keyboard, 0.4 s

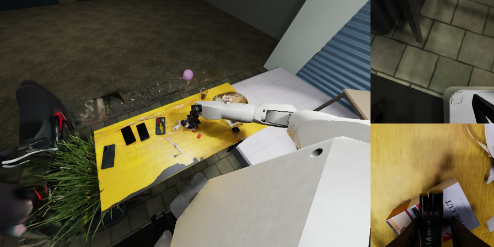R 57 786 438, -13 99 -6, -48 -1 88, 36. L -218 1199 -214, -42 82 40, 70 1 71, 89. Base. Head -45 60. Camera 825, 0 86 50, 100 -1 0

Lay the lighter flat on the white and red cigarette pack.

R> a1 r30 s7 q3 j1
